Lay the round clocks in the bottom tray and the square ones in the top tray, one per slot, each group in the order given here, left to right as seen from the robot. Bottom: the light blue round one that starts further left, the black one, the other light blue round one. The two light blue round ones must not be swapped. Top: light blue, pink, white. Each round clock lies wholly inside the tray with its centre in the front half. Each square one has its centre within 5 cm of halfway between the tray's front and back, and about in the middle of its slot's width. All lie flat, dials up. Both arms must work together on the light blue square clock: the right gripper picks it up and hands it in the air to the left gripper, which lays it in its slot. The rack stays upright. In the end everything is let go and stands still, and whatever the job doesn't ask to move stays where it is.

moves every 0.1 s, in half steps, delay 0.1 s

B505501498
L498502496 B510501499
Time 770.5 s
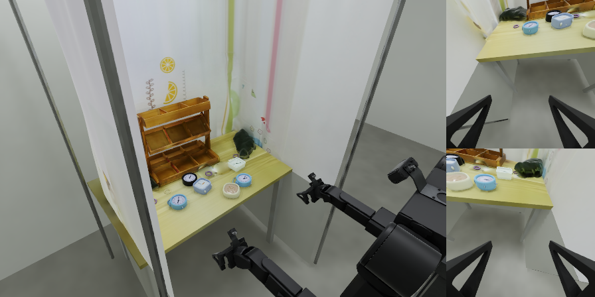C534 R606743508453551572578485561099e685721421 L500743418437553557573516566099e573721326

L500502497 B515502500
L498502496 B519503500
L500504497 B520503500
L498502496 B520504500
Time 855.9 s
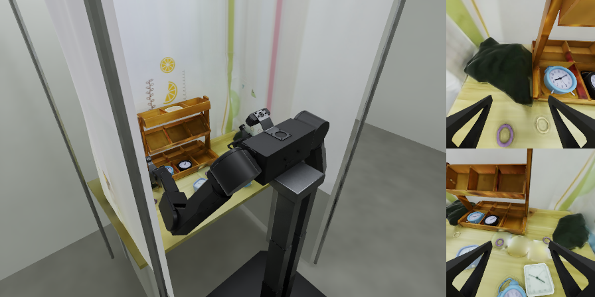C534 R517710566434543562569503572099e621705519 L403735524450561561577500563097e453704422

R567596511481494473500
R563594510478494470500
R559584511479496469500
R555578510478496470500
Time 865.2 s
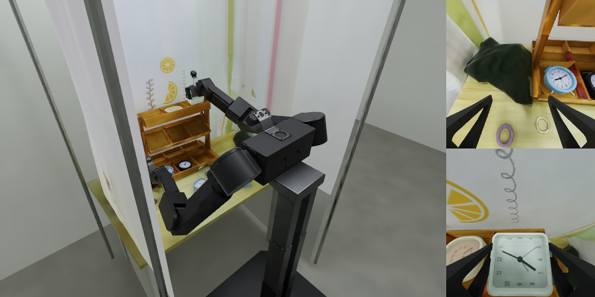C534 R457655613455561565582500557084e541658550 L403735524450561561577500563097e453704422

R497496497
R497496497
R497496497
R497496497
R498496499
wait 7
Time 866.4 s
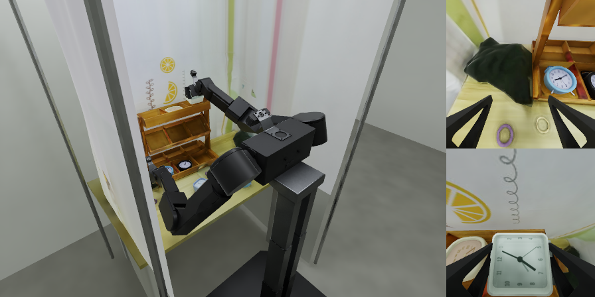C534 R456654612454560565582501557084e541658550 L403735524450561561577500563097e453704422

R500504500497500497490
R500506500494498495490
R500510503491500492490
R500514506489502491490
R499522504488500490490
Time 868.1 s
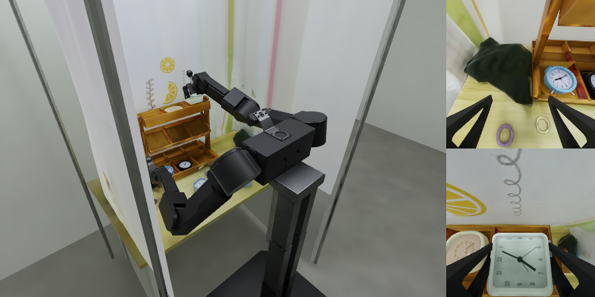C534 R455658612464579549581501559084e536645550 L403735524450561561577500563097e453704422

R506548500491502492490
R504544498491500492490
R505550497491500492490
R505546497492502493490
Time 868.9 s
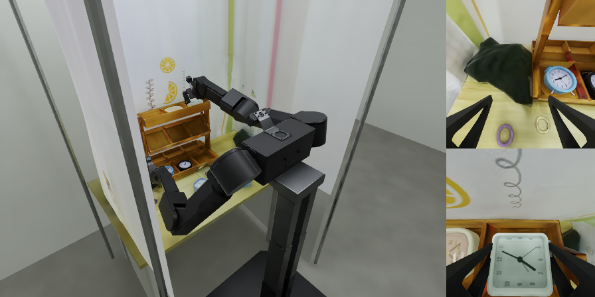C534 R455666612468584544581500558084e534644549 L403735524450561561577500563097e453704422

R504524498
R506524500
R504524498
R504524498
R504524498
R504524498
R504524498
R504518498
R503514500
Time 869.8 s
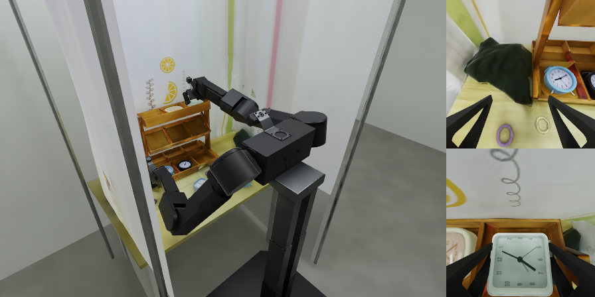C534 R455668612469584544581500558084e534644549 L403735524450561561577500563097e453704422

R501510498
R501506498
R501506498
R500506500
R500506500
R501504498
R501504498
hold
R500504500
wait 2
R501506498500500500515
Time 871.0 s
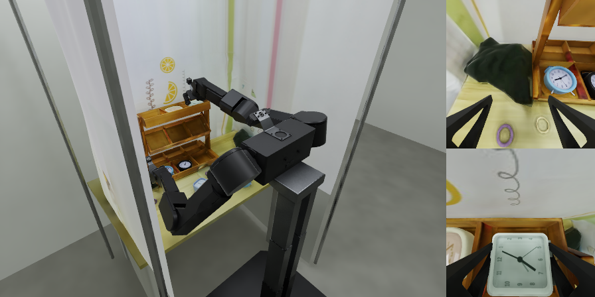C534 R456669612469585543582500558084e534645549 L403735524450561561577500563097e453704422

R501508498500500500515
R501504498500498500513
R503502500
R507484495505500504500
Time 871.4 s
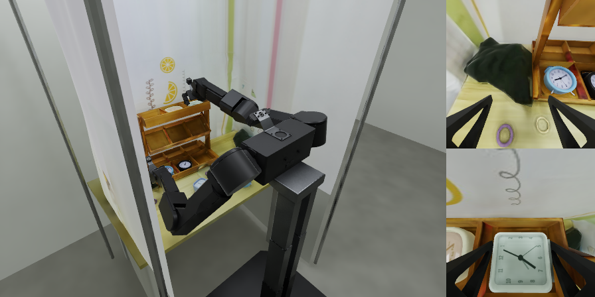C534 R455669612469585543581500558095e534645549 L403735524450561561577500563097e453704422

R514468491509500508500
R517460483522498514500
R528458482530500518500
R535468475533500520500
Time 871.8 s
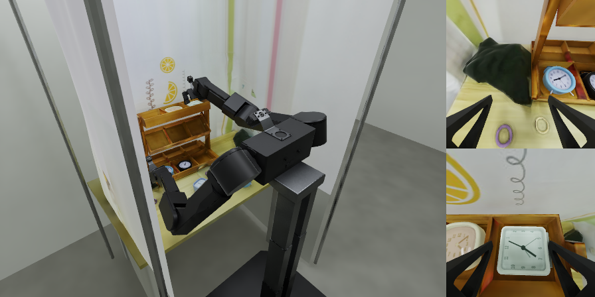C534 R456665609464581546581502558097e537651550 L403735525450561561578500563097e453704423

R539472473537500521500
R539474467539500523500e563572504
R540476463537500521500e562564501
R546478453536498520500
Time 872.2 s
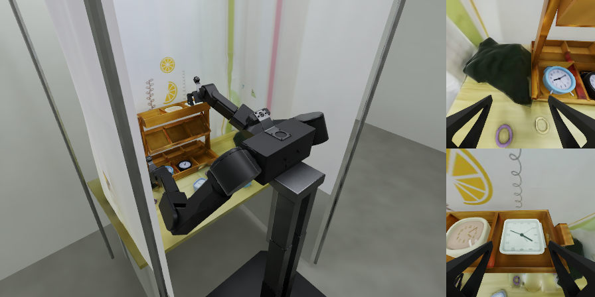C534 R462660602453561564581503558097e548669549 L403735525450561561578500563097e453704423

R554482441536500520500
R564498420530498518500
R571506408524498512500
R565520406521496510500
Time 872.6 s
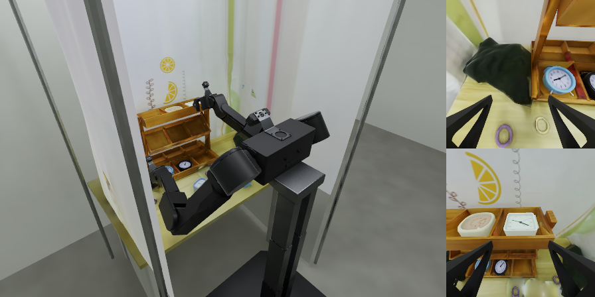C534 R471659589447541574582502557097e558684545 L403735525450561561578500563097e453704423

R553534405516492509500
R536564415510490503500
R524582423506488500500
R518592431503490497500
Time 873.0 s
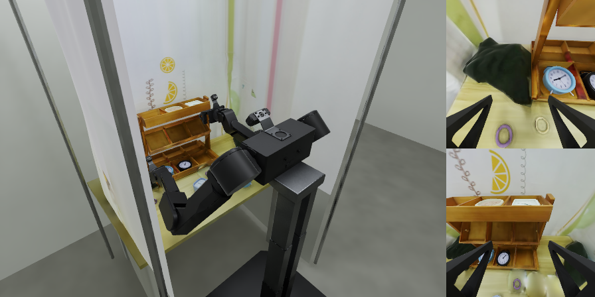C534 R479668572441532574579503562097e568697537 L403735525450561561578500563097e453704423

R518594433503490497500
R515596434501488496500
R515598431500488494500
R513596430500488494500
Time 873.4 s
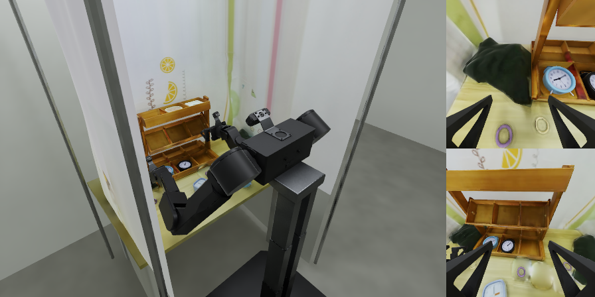C534 R480686559436531570574502567097e576707527 L403735525450561561578500563097e453704423

R513598430497488495500
R512600428495486493500
R510600430497486495500
R512604431497488492500
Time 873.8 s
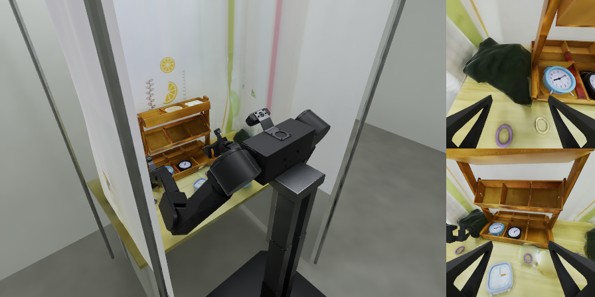C534 R481703546431532565569503573097e584714517 L403735525450561561578500563097e453704423

R513612432495490488500
R509612431495488488500
R509612428494488489500
R509610428494488489500
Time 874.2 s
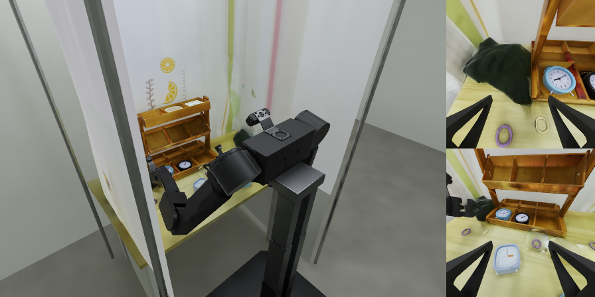C534 R483721534427536559563501577097e591718509 L403735525450561561578500563097e453704423

R509610426494488489500
R498600448495490490500
R488590471495492490500
R481568497498496493500
